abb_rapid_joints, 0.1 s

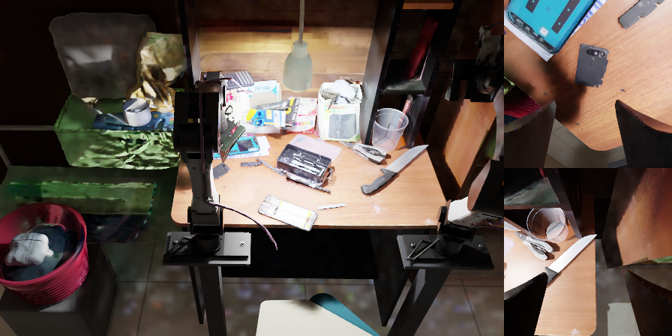R joints -16 58 74 -51 -15 -8, 274 -348 315, 84 3 -55, 1 -100 -3, 87. L joints -1 87 59 -47 6 35, 286 310 86, 25 -11 -96, -58 -81 -6, 67. Camera -697 184 1033, 70 1 -72, 2 -100 0
T_ROB_R: MoveAbsJ [-15.7,57.6,73.8,-50.8,-14.6,-8.0], vmax, fine, tool0;
T_ROB_R: g_MoveTo 87.0;
T_ROB_L: MoveAbsJ [-0.5,87.4,58.8,-46.6,6.1,34.7], vmax, fine, tool0;
T_ROB_L: g_MoveTo 66.8;

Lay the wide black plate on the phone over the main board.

T_ROB_L: MoveAbsJ [-2.8,92.6,59.0,-45.1,4.3,38.0], vmax, fine, tool0;
T_ROB_L: g_MoveTo 66.7;
